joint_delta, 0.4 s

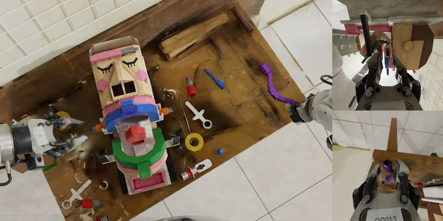R joints -50 -31 0 -70 160 -4 -28, 379 -403 20, 26 2 -96, -36 93 -8, 36. L joints 38 -58 14 -47 -113 39 -52, 413 125 190, 1 -91 -42, 100 1 1, 27. Camera 175 1 1114, 25 -6 -97, -25 -97 0

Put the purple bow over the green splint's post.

R471488540517479510494501 L500500500500500500500501
